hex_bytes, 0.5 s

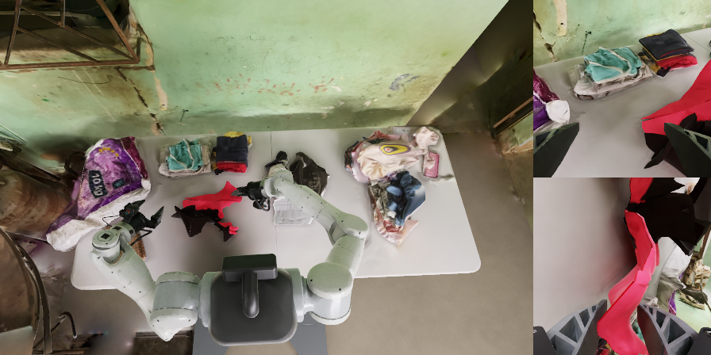R -142 1237 423, -82 56 3, -55 -80 -23, 27. L -459 1130 331, 28 61 74, 94 1 -35, 80. Camera 1321, 0 93 37, 100 1 0

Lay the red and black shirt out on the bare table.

7FE805800800800800000800800800800800800000
